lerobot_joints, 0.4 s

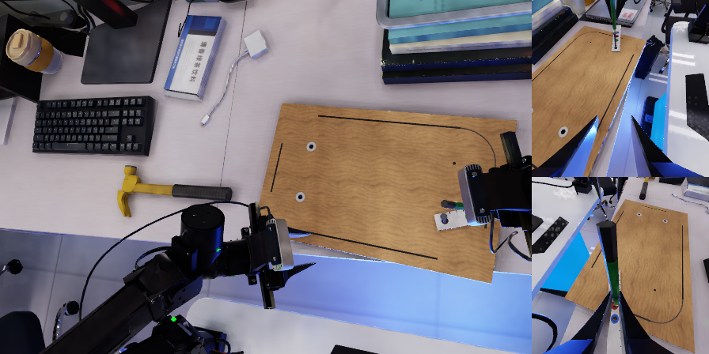R joints 5 104 67 -59 -50 -104, 285 -143 85, -16 75 -64, 97 25 5, 10. L joints -25 60 24 -13 31 37, 195 112 80, 25 -71 -66, -95 -31 -2, 46. Camera 156 -177 830, 18 44 -88, 14 -90 -42
{"right_j1.pos": 4.7, "right_j2.pos": 104.1, "right_j3.pos": 67.3, "right_j4.pos": -59.0, "right_j5.pos": -50.3, "right_j6.pos": -103.6, "right_grip.pos": 11, "left_j1.pos": -24.7, "left_j2.pos": 59.6, "left_j3.pos": 23.6, "left_j4.pos": -13.3, "left_j5.pos": 31.1, "left_j6.pos": 36.7, "left_grip.pos": 52}

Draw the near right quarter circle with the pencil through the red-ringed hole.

{"right_j1.pos": 19.4, "right_j2.pos": 105.7, "right_j3.pos": 83.0, "right_j4.pos": -66.9, "right_j5.pos": -35.1, "right_j6.pos": -110.2, "right_grip.pos": 0, "left_j1.pos": -18.5, "left_j2.pos": 52.8, "left_j3.pos": 20.5, "left_j4.pos": -22.0, "left_j5.pos": 35.3, "left_j6.pos": 43.5, "left_grip.pos": 53}
